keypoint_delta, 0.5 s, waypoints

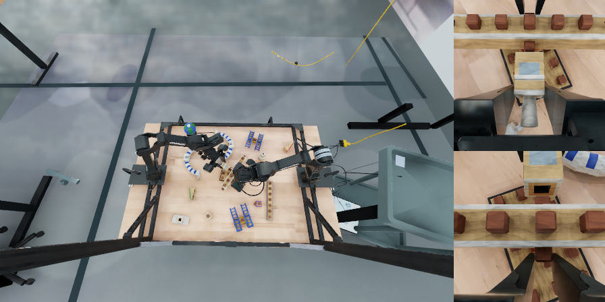R 66 962 285, -41 87 28, 56 0 83, 13. L -24 963 344, 54 77 -35, -54 0 -84, 31. Camera 1046, 0 91 41, 100 0 0

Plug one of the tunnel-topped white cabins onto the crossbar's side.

R500500500508500511492500489 L507500495516501527482501474
